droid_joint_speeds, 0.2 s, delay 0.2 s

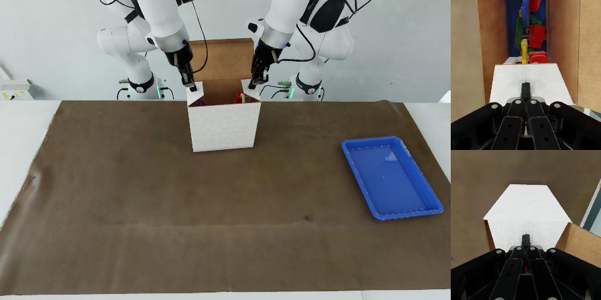R joints 9 -25 18 -126 22 108 104, 366 -124 278, 0 23 -97, -99 -12 -3, 0. L joints -32 -23 -11 -126 -15 114 53, 351 74 275, 4 -25 -97, -100 -7 -2, 0. Camera 1041 -46 876, -58 3 -82, 2 100 2

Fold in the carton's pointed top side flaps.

[0.00, -0.01, 0.00, -0.01, -0.01, 0.02, 0.00, 1.00, 0.00, 0.00, 0.00, 0.00, 0.00, 0.00, -0.02, 1.00]
